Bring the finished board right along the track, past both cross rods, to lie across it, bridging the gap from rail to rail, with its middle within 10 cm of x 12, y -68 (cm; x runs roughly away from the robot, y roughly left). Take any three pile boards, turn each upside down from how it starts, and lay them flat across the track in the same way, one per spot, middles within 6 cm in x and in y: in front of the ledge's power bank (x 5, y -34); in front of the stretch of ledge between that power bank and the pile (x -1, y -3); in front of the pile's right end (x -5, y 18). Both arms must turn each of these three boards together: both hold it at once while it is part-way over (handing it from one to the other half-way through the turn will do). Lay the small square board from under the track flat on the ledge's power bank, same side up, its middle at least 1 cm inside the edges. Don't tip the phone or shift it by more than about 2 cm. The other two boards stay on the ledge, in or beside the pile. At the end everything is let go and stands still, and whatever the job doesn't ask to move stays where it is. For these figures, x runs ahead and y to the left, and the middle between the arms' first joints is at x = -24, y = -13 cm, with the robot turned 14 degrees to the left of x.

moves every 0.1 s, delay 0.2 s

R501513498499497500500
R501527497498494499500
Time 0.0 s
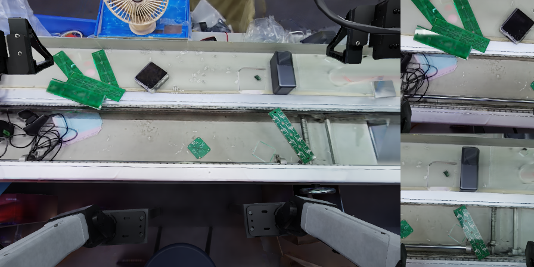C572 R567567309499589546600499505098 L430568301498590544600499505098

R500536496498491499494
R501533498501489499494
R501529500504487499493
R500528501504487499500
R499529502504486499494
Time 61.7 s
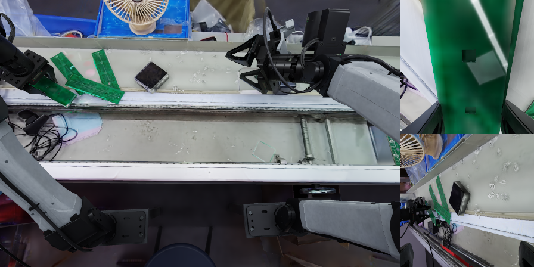C572 R523607329423549541551586492087 L388638330502600500549499587047

R462466495506486528500 L494503514506502500500
R463472493503483526500 L494499515507501501500
R464476491501481525500 L494496515507500501500
R465476489501479522500 L495497515507500500500
R467475487501477520500 L495497514506500500500
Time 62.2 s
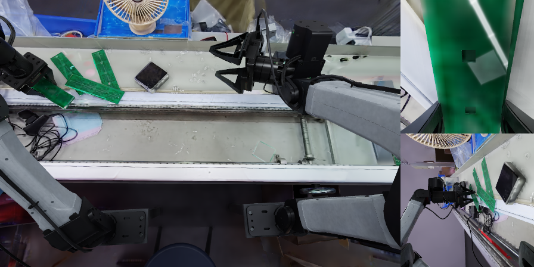C572 R510600327407521531521598498087 L387641330503600499552500586047

R477477489503482514500 L495496514506500500521
R487479493504489509500 L495496514507500500521
R494479497506494505500 L495496514506500500513
R495483500506497503500 L496495512506500501500
R496488501505498502500 L497496508504500501500
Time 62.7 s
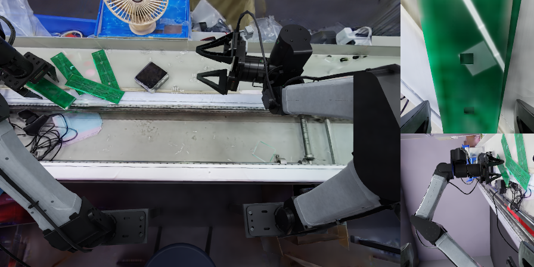C572 R501597324401504512503600494087 L386641330502600499552500586067

R496490502505499501500 L500498504
R496493502504499501500 L501488501
R497497501 L501478499
L508467495
R500502501 L515461490499499499500
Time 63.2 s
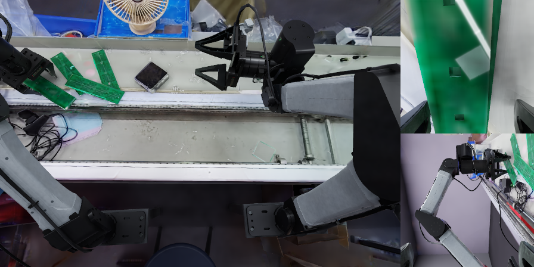C572 R500593323400501509501600499087 L385639334501600504552496585067

R500503501 L529466488499497499500
R500503501 L537470491500495500500
R500502501 L546477494501494500500
L547485498501493500500
L544490499502492500500
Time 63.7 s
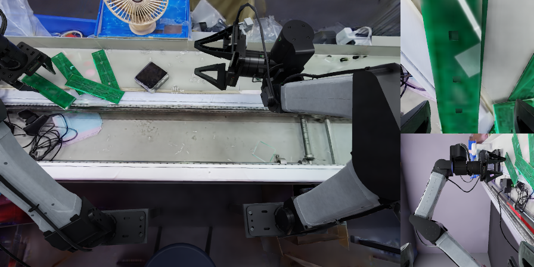C572 R500593323400500509500600500087 L391632332502600503550496586067

L540490500503491501500
L539488500503490501500
L539486501504490501500
L527486501504492501500
L525488500503492501496
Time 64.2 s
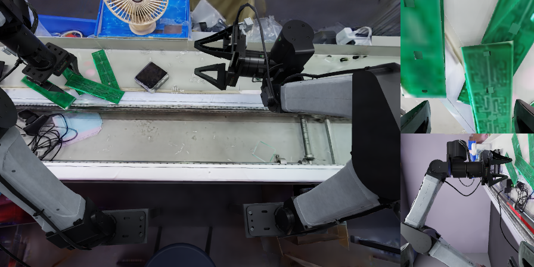C572 R500593323400500509500600500087 L407632331504600502546497589067

L523489500503493501500
L523490497502493501500
L518489497502495501500
L516488498503495501500
L513489498503495501500
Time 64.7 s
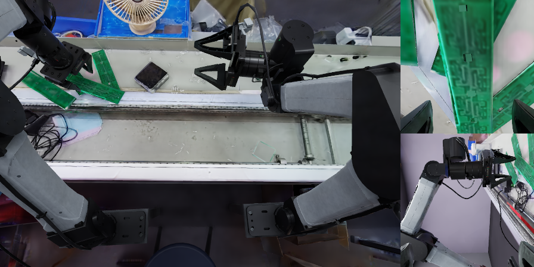C572 R500593323400501509500600499087 L419632332504600504540495591064

L513489496502496501500
L514489497502497501500
L514489497502497501500
L512489496502497501500
L512489496502496501500
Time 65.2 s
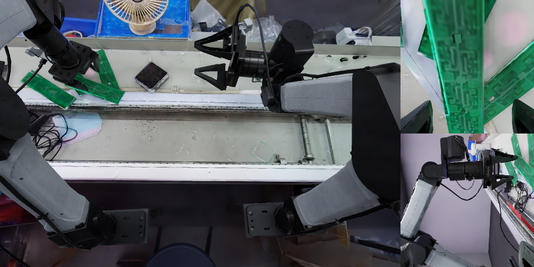C572 R500593323400501509500600499087 L424631333504600505538494592064

L510489496502497501500
L507490496501497501500
L505490496
L503490496
L503490496
